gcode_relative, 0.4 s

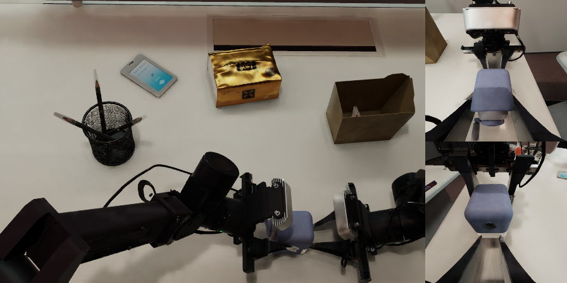R 332 -191 20, -6 90 -43, 100 6 -2, 27. L 330 -130 51, 2 -87 -49, -100 -3 1, 57. Camera 27 4 866, 50 0 -87, 5 -100 3

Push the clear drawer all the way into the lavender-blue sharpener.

T1 G91 G1 X0.5 Y1.7 Z1.3 A0.4 B-0.2 C0.1 S26.0
T2 G91 G1 X0.9 Y0.5 Z0.5 A-0.3 B-0.1 C-0.1 S80.3
